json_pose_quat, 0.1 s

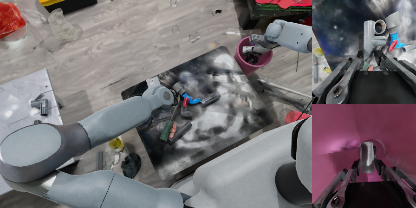R 443 -522 96, -3 14 -99, 83 -55 -10, 39. L 355 72 334, 14 -21 -97, -16 -97 18, 27. Camera 132 226 1215, 28 -13 -95, -44 -90 0
{"right": {"position": [0.443, -0.522, 0.096], "rotation": [0.070, -0.879, -0.471, -0.022], "gripper": 0.039}, "left": {"position": [0.355, 0.072, 0.334], "rotation": [0.099, 0.989, -0.075, 0.077], "gripper": 0.027}}

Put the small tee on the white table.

{"right": {"position": [0.443, -0.524, 0.092], "gripper": 0.028}, "left": {"position": [0.354, 0.071, 0.345], "rotation": [0.101, 0.989, -0.075, 0.077], "gripper": 0.016}}
